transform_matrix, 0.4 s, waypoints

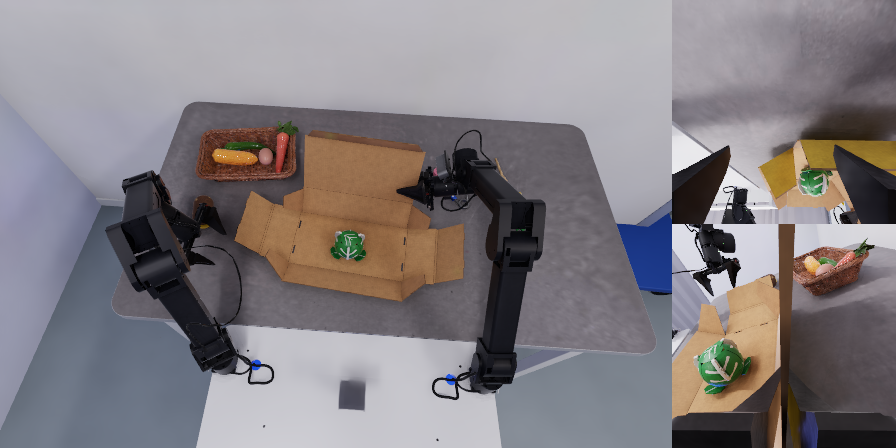R 452 -105 109, 0 96 -29, 94 -10 -32, 2. L 258 360 82, -5 -56 -83, 100 -9 0, 86. Camera -160 45 957, 50 2 -86, 7 -100 2
right matrix: 0.340 0.940 0.004 0.452 0.272 -0.103 0.957 -0.105 0.900 -0.325 -0.290 0.109; gripper: 0.002
left matrix: 0.079 0.996 -0.050 0.258 0.822 -0.094 -0.562 0.360 -0.564 0.004 -0.826 0.082; gripper: 0.086

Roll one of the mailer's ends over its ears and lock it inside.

right matrix: 0.326 0.945 0.005 0.454 0.274 -0.100 0.956 -0.105 0.905 -0.311 -0.292 0.113; gripper: 0.000
left matrix: 0.082 0.995 -0.059 0.256 0.841 -0.101 -0.532 0.367 -0.535 -0.006 -0.845 0.082; gripper: 0.087
